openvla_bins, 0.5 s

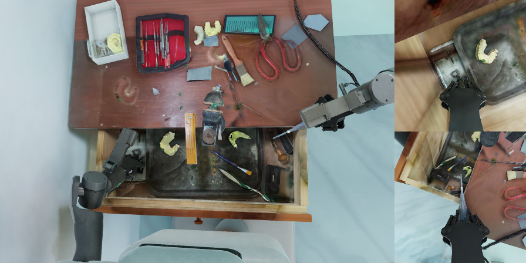R 305 -32 912, -29 23 93, -39 -92 10, 25. L -184 86 1131, 30 -23 93, 90 38 -19, 13. Camera 952, -14 -16 -98

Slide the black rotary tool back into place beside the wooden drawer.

125 121 129 135 136 175 50 128 128 128 128 128 128 45
